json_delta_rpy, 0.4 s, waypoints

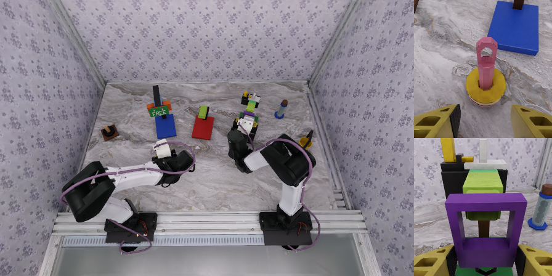R 402 -176 122, 93 -35 -12, -35 -94 1, 46. L 264 190 73, 74 33 -58, 40 -92 0, 43. Camera -169 -1 957, 50 0 -86, 0 -100 -1

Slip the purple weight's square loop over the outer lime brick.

{"right": {"position": {"x": 1.4, "y": 1.1, "z": 4.6}, "rotation": {"roll": 0.5, "pitch": -0.9, "yaw": 0.0}, "grip": 0.37}, "left": {"position": {"x": 0.0, "y": 0.2, "z": -0.1}, "grip": 0.45}}
